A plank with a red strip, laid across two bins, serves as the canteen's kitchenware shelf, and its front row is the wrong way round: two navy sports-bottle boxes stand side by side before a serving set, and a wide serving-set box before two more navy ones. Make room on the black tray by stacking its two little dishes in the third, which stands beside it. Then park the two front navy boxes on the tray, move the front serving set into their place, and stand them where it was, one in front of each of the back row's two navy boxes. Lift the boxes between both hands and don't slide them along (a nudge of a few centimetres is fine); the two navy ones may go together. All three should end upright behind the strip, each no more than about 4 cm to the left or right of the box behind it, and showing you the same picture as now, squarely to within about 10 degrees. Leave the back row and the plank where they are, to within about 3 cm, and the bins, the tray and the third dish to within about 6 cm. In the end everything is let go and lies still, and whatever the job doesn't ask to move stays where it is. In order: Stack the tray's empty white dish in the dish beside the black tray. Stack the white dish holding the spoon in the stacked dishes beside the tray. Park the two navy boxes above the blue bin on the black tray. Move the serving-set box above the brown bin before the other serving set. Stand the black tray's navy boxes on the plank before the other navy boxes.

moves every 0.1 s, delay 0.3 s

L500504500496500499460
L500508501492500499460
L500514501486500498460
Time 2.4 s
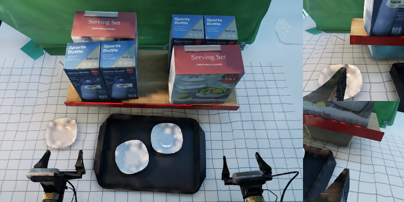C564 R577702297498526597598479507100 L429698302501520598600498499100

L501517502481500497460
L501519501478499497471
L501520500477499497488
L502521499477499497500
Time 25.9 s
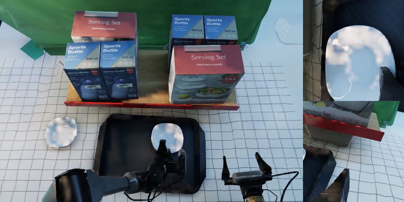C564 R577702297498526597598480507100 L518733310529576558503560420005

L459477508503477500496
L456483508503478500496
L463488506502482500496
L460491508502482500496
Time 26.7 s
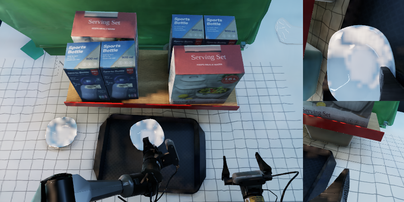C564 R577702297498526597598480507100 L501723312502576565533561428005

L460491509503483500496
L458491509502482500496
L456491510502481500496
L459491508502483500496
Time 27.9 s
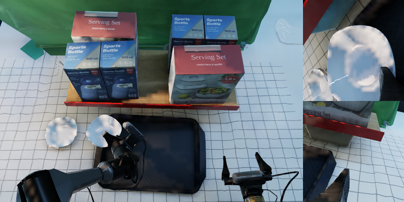C564 R577702297498526597598480507100 L463723321466575557565562457005

L456492508502483502496
L455492508502483502496
L453492508502483502496
L455492507502483502496
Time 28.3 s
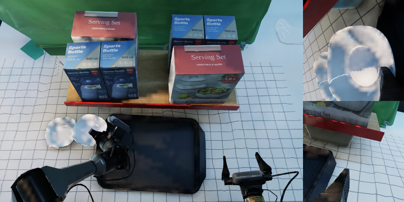C564 R577702297498526597598480507100 L452723324457574552571563468005

L455493508502484502496
L458493508502485502496
L463493508502486502496
L471493508502490502496
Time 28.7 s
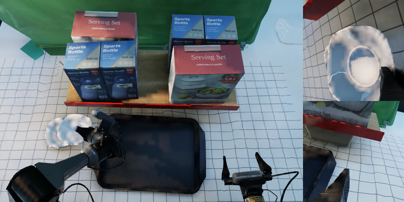C564 R577702297498526597598480507100 L438723327448574543575563482005

L479498509502492502496
L485502508502493502496
L489504508502494502496
L491502508502494502496
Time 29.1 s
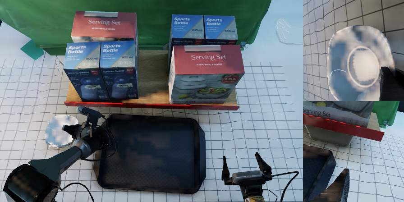C564 R577702297498526597598480507100 L426723328441573534577564495005

L493499507502496502496
L495499506503498501496
L497500505503499501496
L497502505
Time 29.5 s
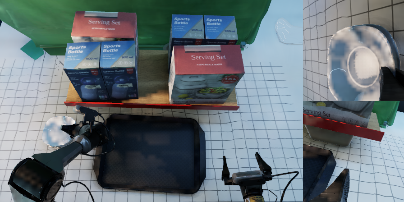C564 R577702297498526597598480507100 L424726329439573530576565499005

L497504503
L496502502
L496500501
L496498501
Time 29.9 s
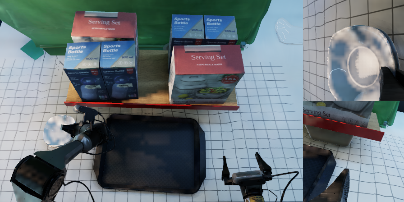C564 R577702297498526597598480507100 L424727331439573531577564501005

L496497500
L496496500
L496496500
L496496500
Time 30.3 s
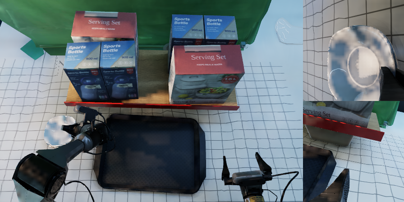C564 R577702297498526597598480507100 L424729331439573531577564501005

L496497500
L497497499
L497498499
L498499499
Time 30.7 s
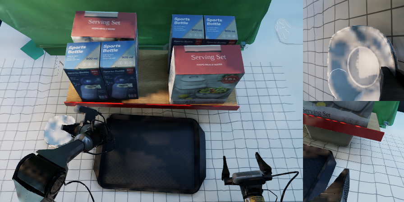C564 R577702297498526597598480507100 L424728331439573532577564501005

hold
hold
hold
R500500500500500500460 L500499500500500500516
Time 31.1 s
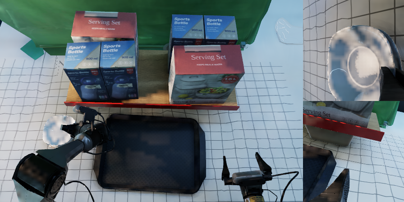C564 R577702297498526597598480507100 L423728331438572531576565501005

R500500500500500500460 L500499500500500500516
R500500500500500500460 L501500500500500500511
R500500500500500500460
R500500500500500500460
R500500500500500500464
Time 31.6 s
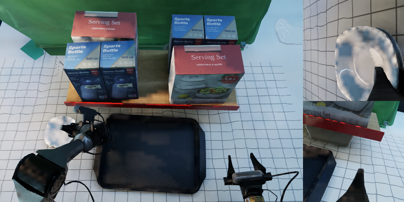C564 R577702297498526597598480507053 L422728331437571531575566501019

R500500500500500500479
hold
hold
hold
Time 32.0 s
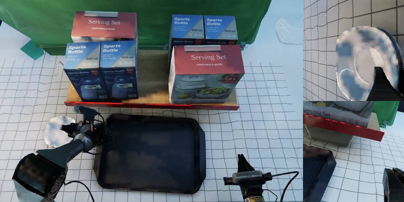C564 R577702297498526597598480507001 L422728331437571531575566501019

hold
L508496501
L515492501
R500490503499499497500 L521480502
R500481506498499495500 L523470501
R499463515496498490500 L516456501501505499500
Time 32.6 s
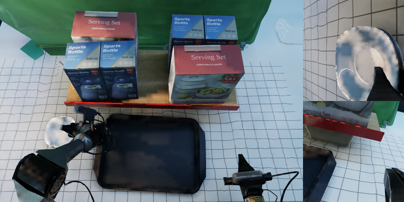C564 R577702297498526597598480507000 L423727331437571531575566502019

R498451522495496487500 L509448500502510497500
R496452527495495485500 L502455500503513496500
R495460529495494486500 L500466500503514496500
R495467530495494487500 L498474501503514496500
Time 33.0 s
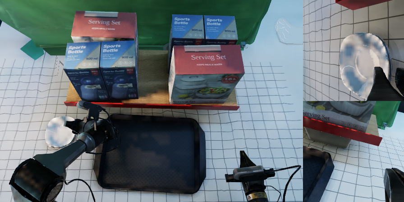C564 R577695300499529596596475509000 L429717332439572533576565501019

R496479520496496491500 L499486500502510497500
R489483520497493493500 L500487501502511497500
R481484522496490493500 L499485501503512496500
R476482525496488493500 L499482501504514495500
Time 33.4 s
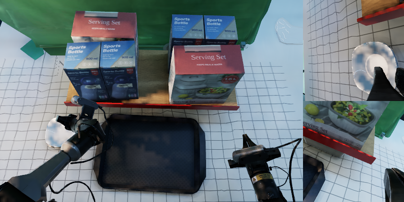C564 R576681309498534594591461516000 L429705332447572544579562493019

R470482525497486492500 L499480502504516495500
R466485523497485493500 L500479502504517495500
R466488521497486494500 L500480502504516496500
R465490520498487494500 L501481503504516496500
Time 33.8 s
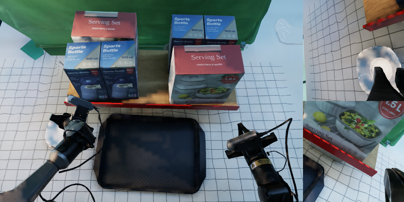C564 R570676316491538592585455527000 L427699332455573552580559486019

R464491521498487494500 L502481504504516495500
R463491521498487493500 L502481505505516495500
R462492521499486493500 L503480507506516495500
R460494520499486492500 L504477510507516495500
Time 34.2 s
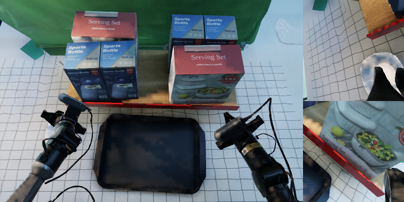C564 R559671323479542588576450542000 L426693332468573561580555476019

R459496520499486493500 L505476511507516495500
R472497514499491496500 L505480510506512496500
R472499514499493496500 L505479511507512497500
R467498515499493497500 L504478513508512496500
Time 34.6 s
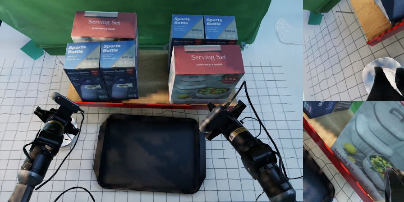C564 R546669331469546583564445554000 L425689333481573566579551466019

R460498518499493497500 L503474515509514496500
R472500513499496497500 L503478513508511497500
R473499513500497498500 L503479514508511497500
R469499516500497498500 L502480516507512496500
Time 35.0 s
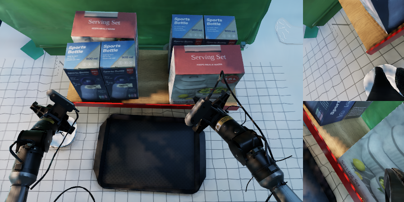C564 R535669336463548579555443561000 L425685335494571570577548458019

R462498519500496498500 L502479518507514496500
R473499514499497498500 L503486513505510497500
R473499514499497498500 L504488514504510497500
R469499516500497498500 L503487516504511496500
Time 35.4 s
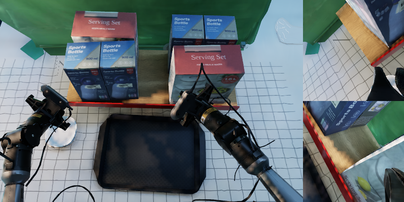C564 R525669341460550577551442563000 L425679338506566575573548451019

R462499518500496498500 L502485519505513496500
R473500513500497498500 L502488514505510497500
R476500512 L503490514504510497500
R477499512500498498500 L502490514504509497500
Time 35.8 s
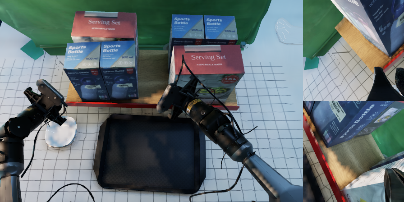C564 R515669346458551575547441566000 L426675342517563576569547445019

R476498512 L502490514504509497500
R479499510500498498500 L502491513504508497500
R483500508 L502492511503506497500
R488500506500498499500 L501493509502504498500
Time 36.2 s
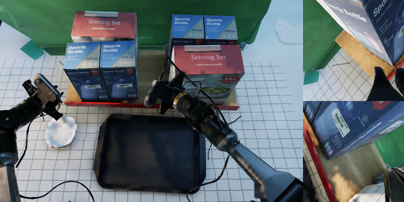C564 R506669351457552574544440567000 L426672346527560575564547440019

R490500505 L501494508502504498500
R491499504 L501495507502504498500
R491499504 L501495507502504498500
R490499504499499499500 L501495507502504499500
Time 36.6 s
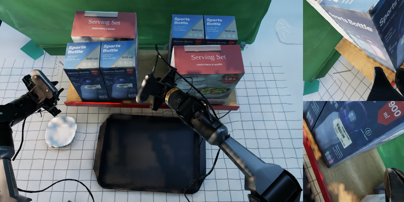C564 R501669353456552573542440568000 L427671349533557575562547437019

R490499504 L501494507502503499500
R492500504 L501495507502503498500
R494500502 L501496506502502498500
R496500501 L500497505
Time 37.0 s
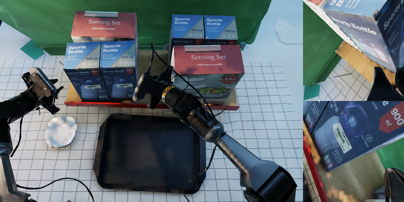C564 R499669355456552573541439568000 L427670350536556574560547435019

R497500500 L500497504
R498500500 L500497503
L500497503
L500497503
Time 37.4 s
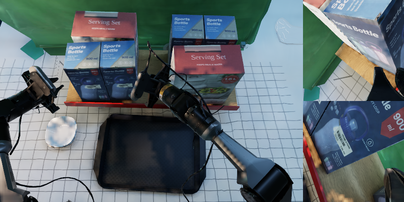C564 R497669356456553573540439569000 L427669351538556574559547434019

L500498503
L500499502
hold
hold
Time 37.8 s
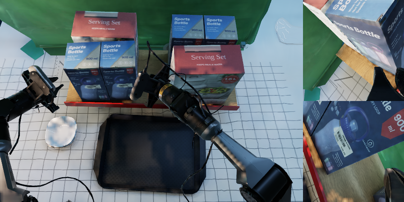C564 R497669356456553572540439569000 L427669351539555574559547435019

hold
hold
R499501509 L500501510500500500481
R497502519 L500503520500500500481
R496504531 L499505531500500500494
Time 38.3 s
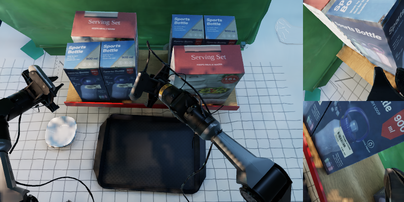C564 R497669356456553572540439569000 L427669352539554574559547435019

R497506539 L500507539
R500505530 L499505531
R501505524 L499504526
R500503522 L500502524
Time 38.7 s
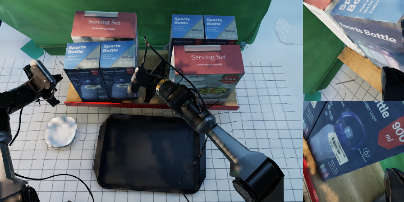C564 R494670362455553572540440569000 L427670358540555573558547433000

R494501516 L507501517
R488501508 L514501510
R480499498500498501500 L524500503499501500500
R473498492500497503500 L530500499499503498500
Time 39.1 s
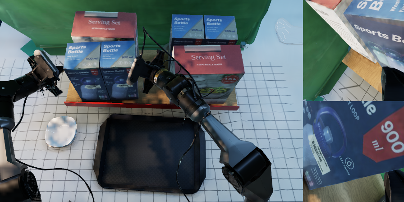C564 R493672370455553572539440569000 L427672367541554573559546433000

R471494488501496504500 L532497496499505497500
R465490484502494507500 L538495493499508496500
R464482483505493508500 L539490492500509495500
R463473482507492510500 L541485491501509495500
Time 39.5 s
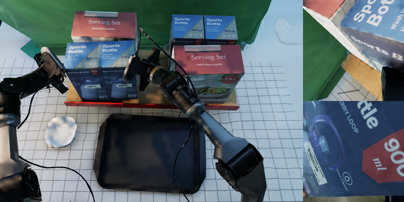C564 R490672372455554571539440570000 L431672369540555574559546434000

R463459481508492511500 L540472490503509495500
R464444480509492512500 L540459490504509495500
R464434476508492512500 L540447486504509495500
R466439475508492512500 L542454485504510494500
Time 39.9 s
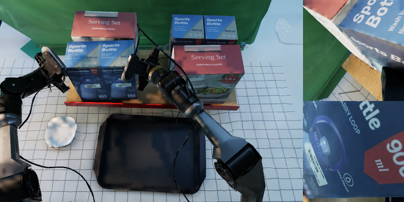C564 R489672372455554572539440570000 L431672370539554574560546435000

R467437472508492512500 L543453480502511494500
R468446459507492512500 L541462466502511495500
R468450447507492512500 L539467452501511495500
R468457452507492512500 L539474458501511496500
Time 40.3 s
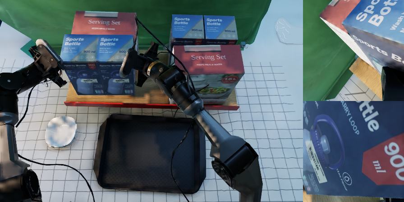C564 R489665372456553572539439569000 L431663371538552577562548438000

R469459458507492513500 L539480464501511495500
R474461454508492513500 L542485460500511495500
R478461445508492513500 L544488450500511495500
R479459446508492514500 L544487449500511495500
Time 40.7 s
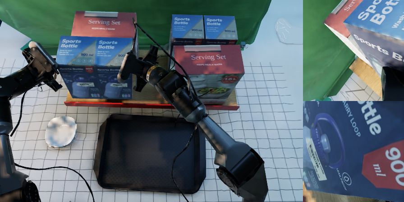C564 R488661365456554571539440570000 L430656363537551578562549438000

R486457448508492515500 L548487450500511495500
R492456449508492515500 L552489450499511494500
R494458452508492515500 L553492452498511494500
R499459456508493515500 L556493454498511494500
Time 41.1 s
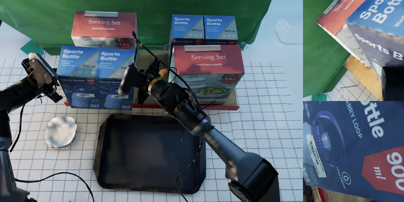C564 R491663353457557570538441571000 L433656353538551577561548438000

R503460458507494515500 L557494456497510495500
R503461461507494515500 L556495458497509495500
R504465462507493515500 L555498461497508494500
R505470464506493515500 L554501463497508494500
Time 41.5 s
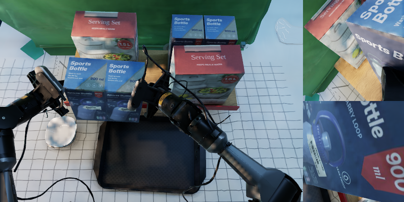C564 R498662342458559569538442572000 L441656342539552576561547436000

R504473466505494515500 L552503465497508494500
R503479472505494516500 L549508470497507493500
R503485476504495516500 L548513475497506493500
R499487481504495517500 L544514479498505493500
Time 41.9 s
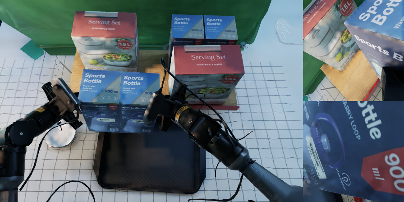C564 R509663332460561569539444573000 L452658333541556572559545432000

R496491487505495516500 L540517485498505493500
R495494493505495516500 L537519490499504494500
R492493496506495516500 L535516494500504494500
R493495499506496515500 L534517498501503493500
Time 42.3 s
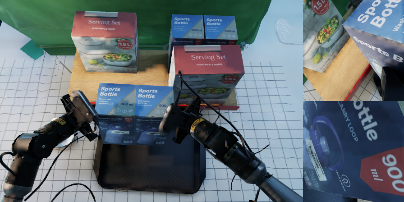C564 R520671325462565566542448575000 L462667326543561567557540428000

R494497502506497514500 L534519501501503493500
R494496504507498514500 L533518503501503493500
R492497505508498513500 L530518503502503494500
R490498506509498513500 L527518503503503494500
